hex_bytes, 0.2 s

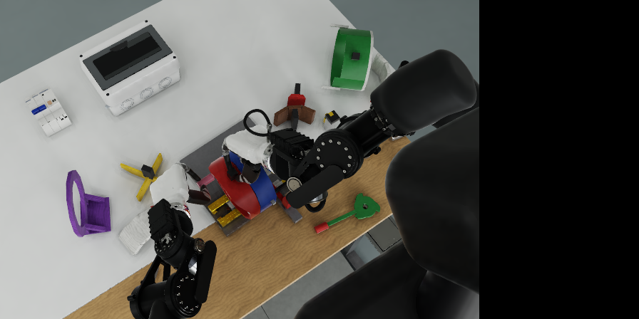R -11 994 432, -58 69 -44, -62 -2 79, 14, tips -110 118 150, -123 159 165, -106 114 121, -122 112 104, -143 110 95. L -79 1077 447, 66 59 47, -59 3 80, 13, tips 48 119 186, 51 168 196, 52 125 145, 71 130 131, 93 133 126. Camera 1173, 0 91 42, 100 0 0

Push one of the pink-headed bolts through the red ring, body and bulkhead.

8028047FD800800800FFF8008008008008008008008008008008008008008008007FA7F4801800800800F58800800800800800800800800800800800800800800800
